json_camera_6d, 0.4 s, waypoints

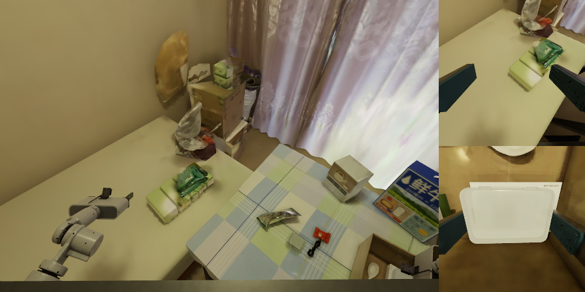R 667 501 755, 0 71 70, 61 -56 56, 88. L -421 206 872, -1 -8 100, 100 3 2, 94. Base. Camera 949, 0 -71 -71
{"right": {"position": [0.667, 0.501, 0.755], "rotation": [-0.792, -0.429, 0.435, 0.611, -0.557, 0.562], "gripper": 0.088}, "left": {"position": [-0.421, 0.206, 0.872], "rotation": [0.032, -0.996, -0.080, 0.999, 0.030, 0.016], "gripper": 0.094}, "base": [0.000, 0.000, 0.000]}

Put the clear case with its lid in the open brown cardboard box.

{"right": {"position": [0.668, 0.500, 0.756], "rotation": [-0.793, -0.426, 0.435, 0.609, -0.563, 0.559], "gripper": 0.094}, "left": {"position": [-0.421, 0.206, 0.872], "rotation": [0.031, -0.996, -0.080, 0.999, 0.030, 0.016], "gripper": 0.094}, "base": [0.000, 0.000, 0.000]}
